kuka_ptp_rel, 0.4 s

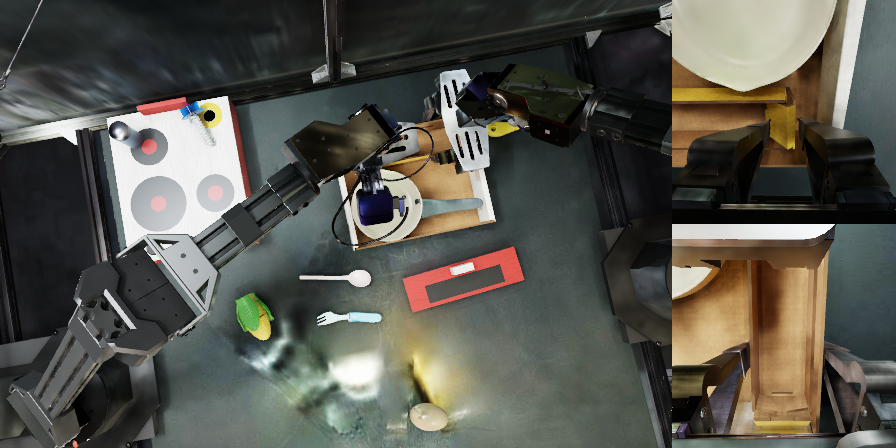R joints -45 21 15 10 45 126, 293 -141 22, 1 20 -98, 100 2 1, 50. L joints 30 49 -37 4 75 118, 291 -16 33, 8 -1 -100, 0 100 -1, 21. Camera 131 54 767, 7 -2 -100, -19 -98 0

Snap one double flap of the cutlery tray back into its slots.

R: GRIP(44.9)
L: PTP_REL {A1 0.04, A2 0.08, A3 -0.08, A4 0.00, A5 0.07, A6 0.04}
L: GRIP(20.5)
